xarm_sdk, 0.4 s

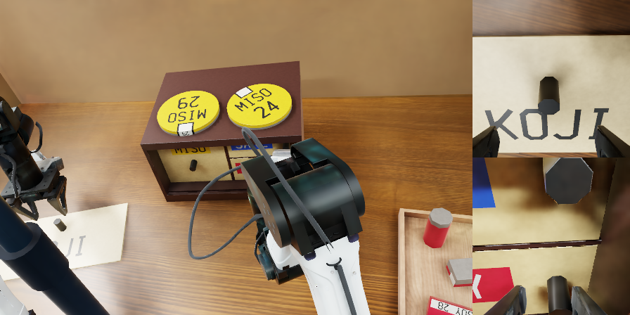R 437 -94 70, 98 1 -21, 1 -100 -1, 27. L 306 398 68, -14 -4 -99, 27 -96 0, 59. Camera -116 -201 700, 66 24 -71, 18 -97 -16
right.set_servo_cartesian([437.0, -94.3, 70.3, -178.3, -78.0, -1.3])
right.set_gripper_position(244)
left.set_servo_cartesian([305.9, 398.1, 67.6, 180.0, 8.4, 15.5])
left.set_gripper_position(530)

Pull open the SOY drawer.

right.set_servo_cartesian([439.2, -98.0, 67.2, -178.6, -77.1, -0.6])
right.set_gripper_position(233)
left.set_servo_cartesian([306.1, 398.2, 67.7, 180.0, 8.3, 15.5])
left.set_gripper_position(540)
